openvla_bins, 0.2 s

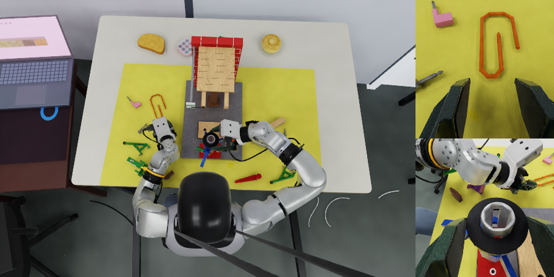R 17 3 897, -87 14 46, 0 -96 29, 53. L -179 -58 1062, -31 -62 72, 94 -32 12, 41. Camera 1024, 1 -30 -96

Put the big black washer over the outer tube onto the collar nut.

128 129 132 127 127 129 41 128 128 128 128 128 128 130
